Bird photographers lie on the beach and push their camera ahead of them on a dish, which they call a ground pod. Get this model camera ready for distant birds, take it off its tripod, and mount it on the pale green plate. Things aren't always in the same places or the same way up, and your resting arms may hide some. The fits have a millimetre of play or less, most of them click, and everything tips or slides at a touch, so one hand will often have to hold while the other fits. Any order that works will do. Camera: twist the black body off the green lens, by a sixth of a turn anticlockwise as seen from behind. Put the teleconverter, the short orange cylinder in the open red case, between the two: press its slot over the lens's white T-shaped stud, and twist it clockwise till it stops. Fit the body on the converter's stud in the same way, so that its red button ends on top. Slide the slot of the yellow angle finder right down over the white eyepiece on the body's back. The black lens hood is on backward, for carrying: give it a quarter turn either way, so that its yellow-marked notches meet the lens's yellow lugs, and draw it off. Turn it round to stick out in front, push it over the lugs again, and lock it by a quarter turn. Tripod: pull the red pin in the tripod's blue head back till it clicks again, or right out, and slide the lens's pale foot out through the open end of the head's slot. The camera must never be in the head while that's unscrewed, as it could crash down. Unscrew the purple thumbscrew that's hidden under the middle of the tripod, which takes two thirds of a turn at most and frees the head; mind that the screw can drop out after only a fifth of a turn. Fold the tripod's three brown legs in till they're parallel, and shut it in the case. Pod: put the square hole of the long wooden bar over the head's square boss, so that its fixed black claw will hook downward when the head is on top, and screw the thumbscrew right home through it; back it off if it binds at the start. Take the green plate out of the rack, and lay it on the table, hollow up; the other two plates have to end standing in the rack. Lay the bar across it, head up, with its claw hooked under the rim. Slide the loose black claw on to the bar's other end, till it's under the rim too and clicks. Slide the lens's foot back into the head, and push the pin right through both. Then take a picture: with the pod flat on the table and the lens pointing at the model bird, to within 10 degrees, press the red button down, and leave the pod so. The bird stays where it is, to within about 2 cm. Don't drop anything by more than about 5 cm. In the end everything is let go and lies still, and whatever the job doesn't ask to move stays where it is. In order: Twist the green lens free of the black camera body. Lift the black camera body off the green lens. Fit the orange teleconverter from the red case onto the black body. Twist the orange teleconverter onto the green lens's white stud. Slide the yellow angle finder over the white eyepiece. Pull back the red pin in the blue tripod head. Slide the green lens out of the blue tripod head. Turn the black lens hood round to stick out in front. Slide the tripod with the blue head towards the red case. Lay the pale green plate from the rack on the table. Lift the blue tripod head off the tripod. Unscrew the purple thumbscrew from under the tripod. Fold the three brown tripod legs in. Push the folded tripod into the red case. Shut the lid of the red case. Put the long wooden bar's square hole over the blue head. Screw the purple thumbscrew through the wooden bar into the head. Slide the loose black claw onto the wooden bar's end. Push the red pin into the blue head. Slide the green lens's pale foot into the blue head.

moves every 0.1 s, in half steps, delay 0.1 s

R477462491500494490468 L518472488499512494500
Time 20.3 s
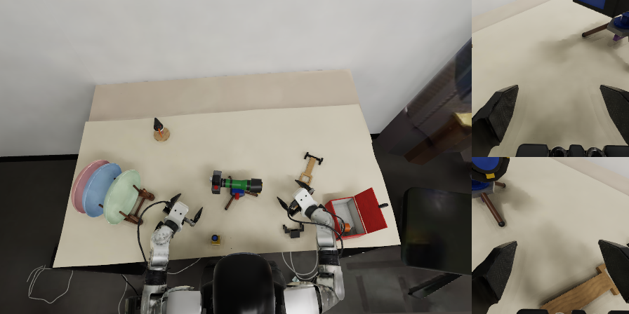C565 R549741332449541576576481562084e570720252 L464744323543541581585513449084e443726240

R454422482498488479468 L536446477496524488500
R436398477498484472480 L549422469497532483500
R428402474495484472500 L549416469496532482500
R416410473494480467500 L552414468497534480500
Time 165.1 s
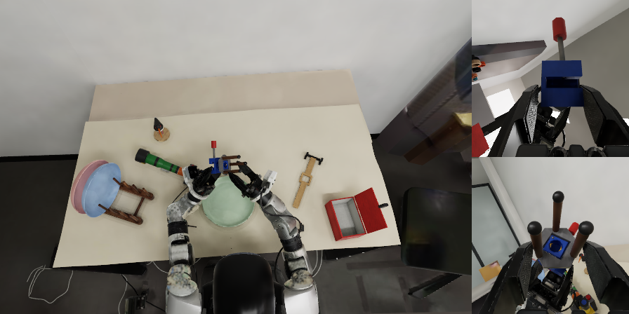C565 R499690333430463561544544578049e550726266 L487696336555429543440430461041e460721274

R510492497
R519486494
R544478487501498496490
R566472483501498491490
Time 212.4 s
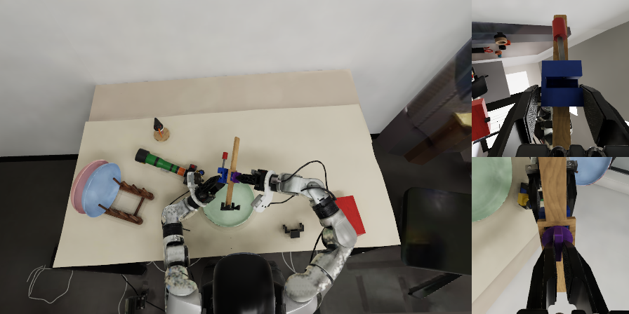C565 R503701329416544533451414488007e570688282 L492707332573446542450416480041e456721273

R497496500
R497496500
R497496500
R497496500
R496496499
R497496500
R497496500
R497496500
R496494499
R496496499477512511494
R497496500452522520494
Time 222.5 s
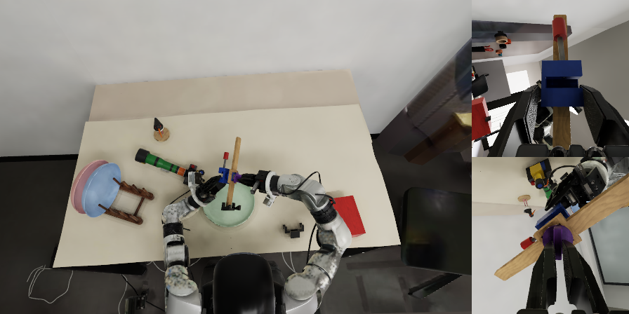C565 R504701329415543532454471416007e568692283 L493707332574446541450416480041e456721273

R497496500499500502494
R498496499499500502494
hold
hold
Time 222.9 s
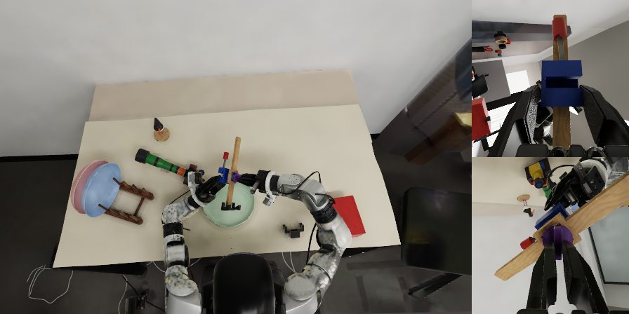C565 R504701329415542532454470416007e568692283 L492707332574446541450416480041e456721273

hold
hold
R500498500476512510494
R498498499449524520494
R498500499432530527494
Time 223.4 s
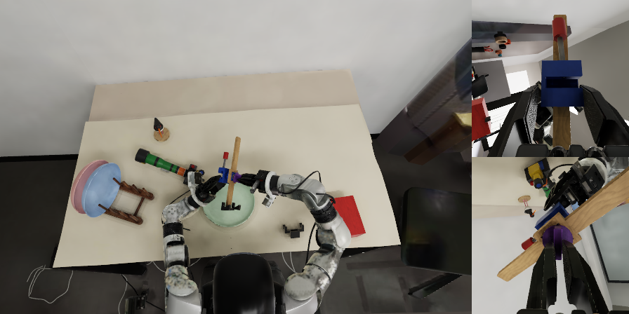C565 R504701329415543532450459424007e567693283 L492707332574446541450416479041e456721273

R500498497426532528494
R501498498425534530494
R500496497424534532494
R498496499424536532494
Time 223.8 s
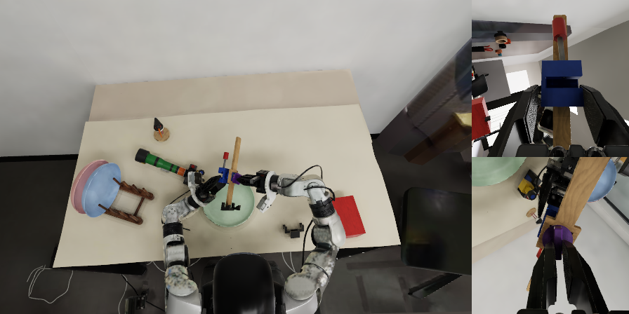C565 R504701329416543532447426459007e566695284 L493707332574446540450416480041e456721273

R497496500424536532494
R497496500422536533494
R496494499422536533493
R497494498422536533494
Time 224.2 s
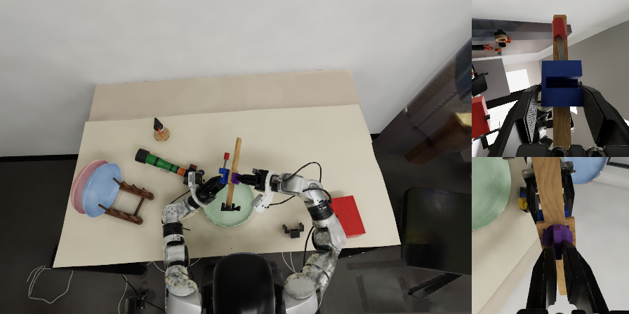C565 R503701329416543532457410508008e567698282 L493707331574446540449416481041e456721273

R498494499424536532493
R498494499424534532493
R498494499425534530493
R498494499426534531493
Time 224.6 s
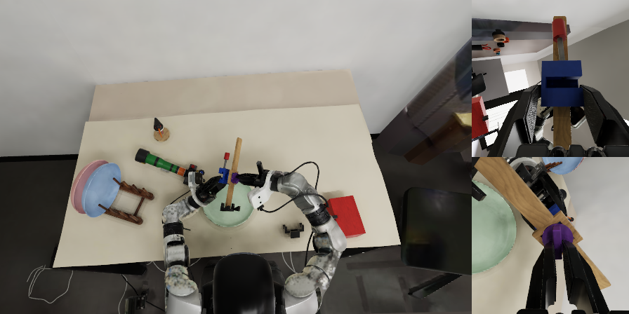C565 R503702329415543531480419555008e567700281 L493706331574445540449417480041e457721273

R498494499426536531493
R498494499426536531493 L500504500
R498494499428536530493 L500504500
R498494499429534528493 L500504500
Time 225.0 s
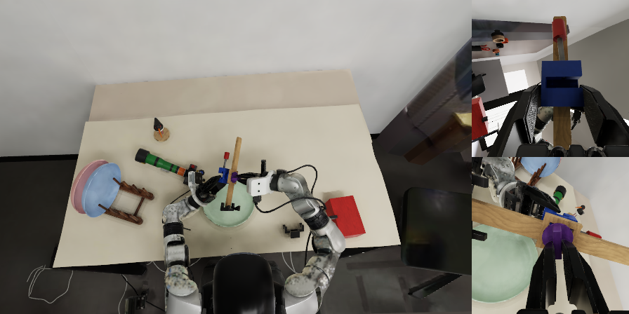C565 R503702329415542531507451587008e567701281 L493706332573445540449417479041e457721274

R500494500429534528493 L500504500
R500492500429534528493 L498504499
R500492500429536528493 L498504499
R502492501430536526493 L501504498
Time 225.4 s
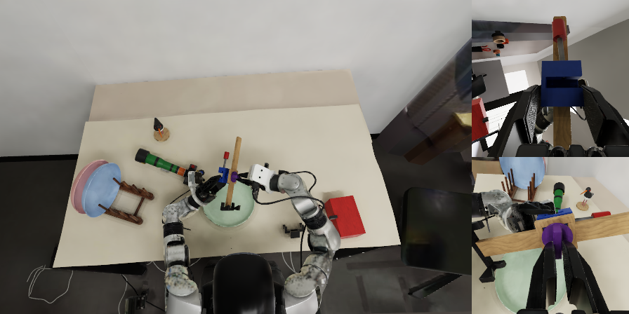C565 R503702329415542530532497595007e563702283 L492706332573445540449417479041e457721273

R502492501430536526493 L501504498
R502490501457522519493
R503488502481510509491
R503488502500502503490
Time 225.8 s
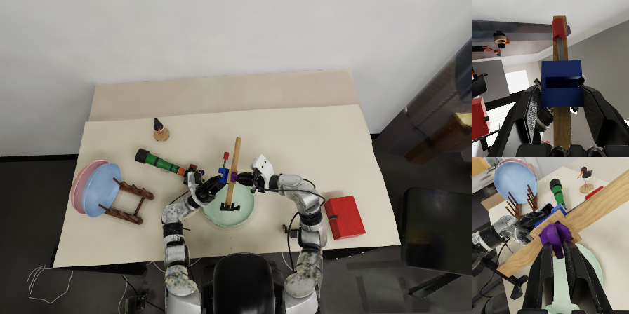C565 R503703328415544530545530584011e558704285 L493706331574446540449416480041e457721273

R499486504505500503490
R499486504506500502490
R499486504506500502490
R499486504506500502490
R499488504505500503490
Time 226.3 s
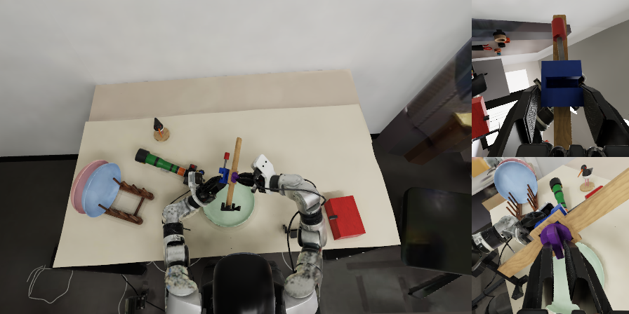C565 R503703328415544530545530584011e558703286 L493706331574446540449416480041e457721273

R499490504
R500492503
R500494503 L500504500
R500496500 L500506500
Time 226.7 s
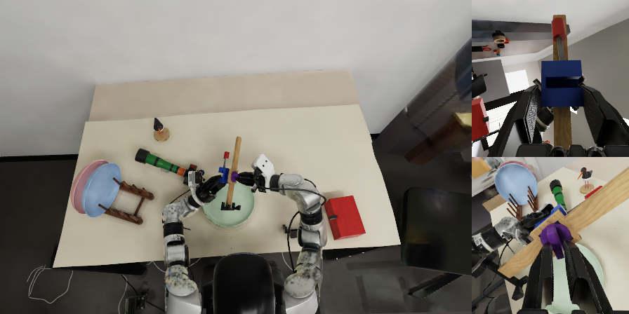C565 R503702329415543531545530584011e558703286 L493705332574445540449416479041e457721274

R500496500 L498506499
L498506499
L498508499
R500498500516494494490 L500508500
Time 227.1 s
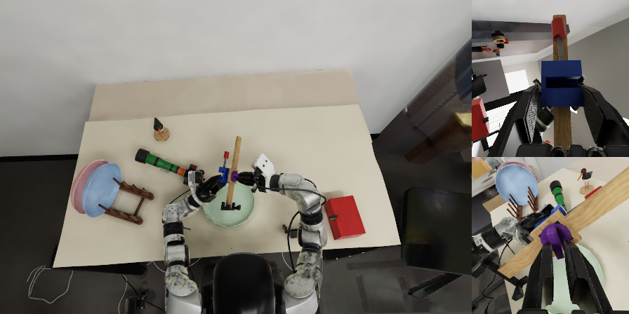C565 R503702329415543531545529584011e558703285 L493705332573445540449417478041e457721274

R500498500530486489490 L498508499
R500502503539480483490 L500510500
R501508506540480482491 L500514500
R501510506526488487518 L500514500
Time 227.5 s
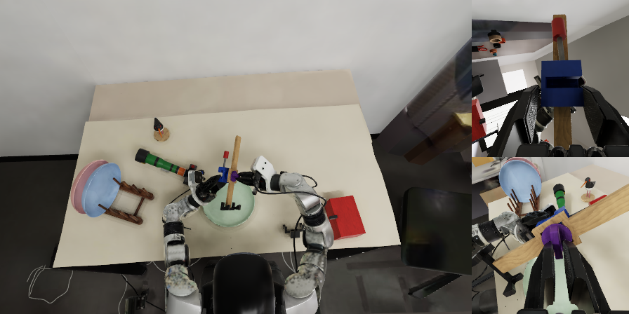C565 R503700329414541529536510593008e561701285 L492704332573443539448418477041e457721274

R499508504513496492519 L500514500
R502514501499502494514 L500510497
R504532498489504492500 L500482497505504493490
R506534499489504492500 L500482497505502493490
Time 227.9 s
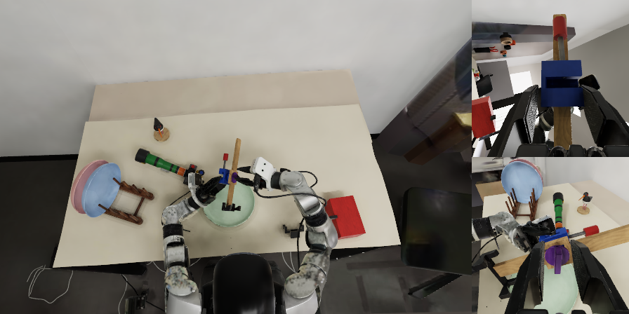C565 R502696329412538530533499595026e563700284 L493708332575448542451415481041e456721273

R504534501487504494500 L501486498503502495490
R504528501490504493500 L501492498
R526510491493502495500 L501496498
R546492484
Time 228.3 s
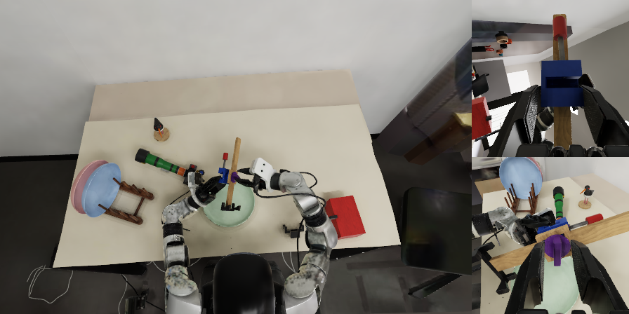C565 R504700329414542530535503594026e564701283 L492707332574446541450416480041e456720274

R558496480499506502524 L507500497517506517490
R553508477499508504524 L515502493535512534490
R545548478501518506513 L519514494543514550490
R540574485504526505500 L521524491543516553490
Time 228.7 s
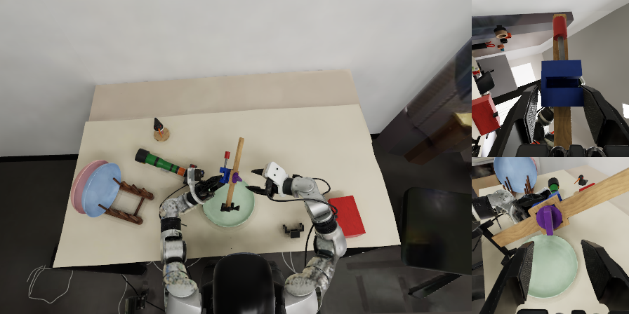C565 R515704326417543536541505591049e569705275 L494705331583451527460414468041e455715278

R539588479507534507500 L520524489543516553490
R542586476509538504500 L518522488545514554490
R549576459510542503500 L517518490545514554490
R552566444510544503500 L519514491548514554490
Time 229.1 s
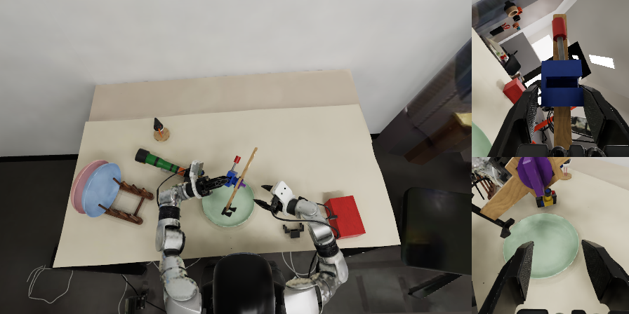C565 R522724320426542553561508579049e571717256 L498707329596474508482417448041e454707283

R556552427510546503500 L519510491549516552490
R558540421512546501500 L517510493549516552490
R560528412511546498500 L515508493549516552490
R560520408510546497500 L513508495549516552490
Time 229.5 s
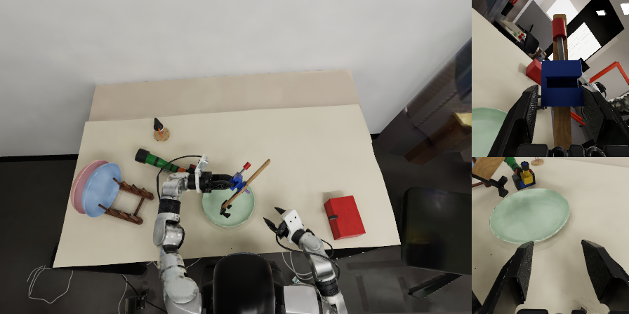C565 R534736304445541572581508558049e566719228 L501708328600503494498432427041e453702286

R564522413511550495500e434440358 L508512496549516552490
R568530421510552493500e422438386 L504516498551514553490
R573548432506556492500 L491528499552514551490
R576564438504560491500 L481538499552514551490
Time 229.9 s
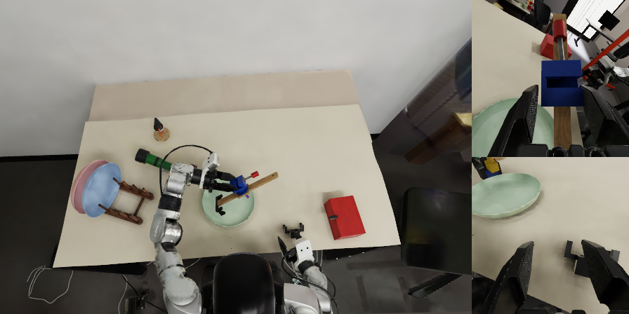C565 R547742290474540588596503527049e555712207 L503711326593534488505456410041e451698286

R546546459502540494500 L464552502553514550490e466484488
R515522476500516497500 L454562502553516550490e461488482
R495504489 L443572501551516549490
R493502490 L445574498551518549490
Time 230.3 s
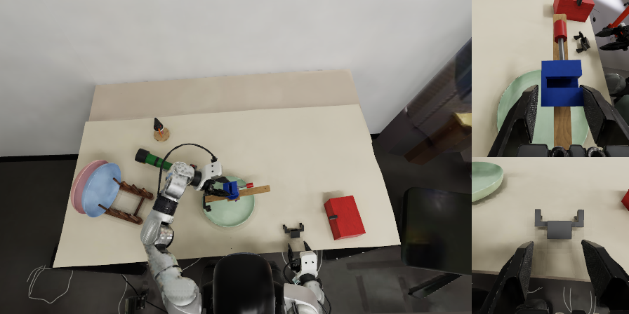C565 R554747286491539592599499510049e547710203 L496722324578562493503485401041e446696284

R493502490 L458548504537510534490
R493502490 L480518508521504515490
R495500494 L494498513510498503490
R497498498 L492496514506496502490
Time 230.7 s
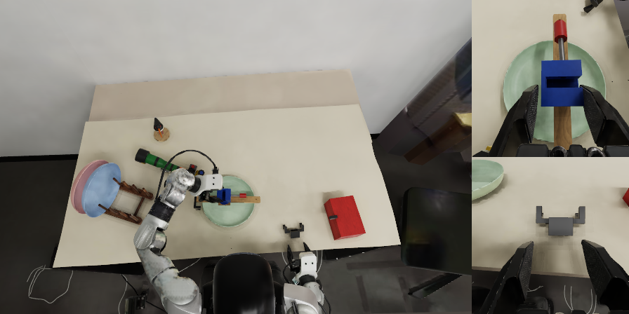C565 R553748285491540591599500510049e546710203 L491728323568573497498498400041e443697282

L491496513504496501490
L491496513504494501490
L495492511506496499490
L497494508
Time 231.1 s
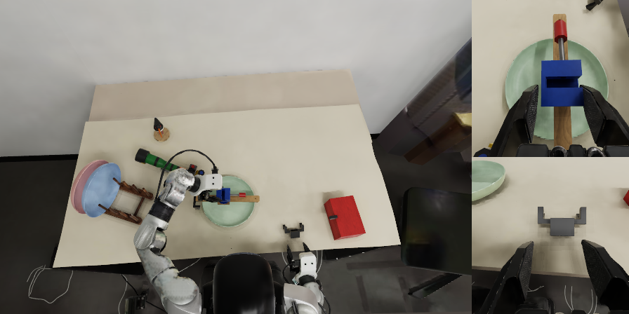C565 R553748285490540591599500510049e546710203 L490728324568574499499500400041e443697282

L498496503
L499498502
hold
hold
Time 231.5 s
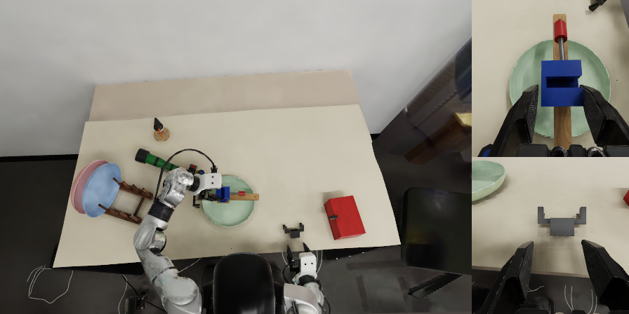C565 R553748285490540591599500510049e547710203 L490728325568574501500501400041e443697282

hold
R504506512 L500516503499500502490
R509512526498504499500 L499530504499500504490
R507518539 L499542504
R504524542 L499544502
R501524537 L500538500
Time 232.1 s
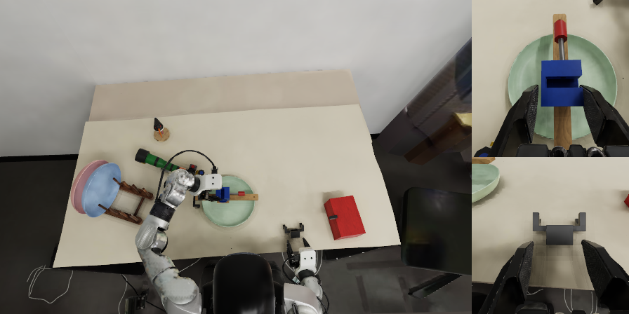C565 R554749292492539592600500509049e548714206 L490733326567575501500501400041e444698282

R499522529 L501530498
R500516514 L501518498
R500508507 L502510497
R500504503 L511506498
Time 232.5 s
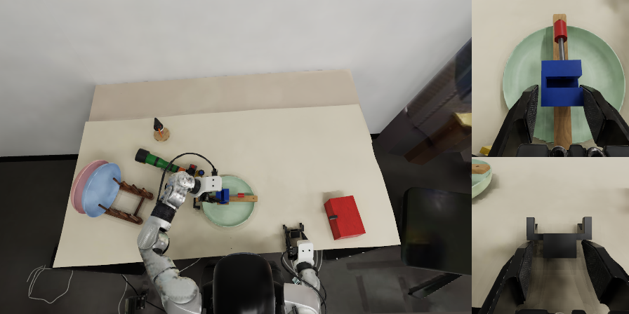C565 R554752295492541591600501508049e549718210 L490736326566575501500501400041e444700282

L520506497
R500500503500498500460 L527506497
R500500503500498500460 L528502498
R500500503500500500465 L528502498
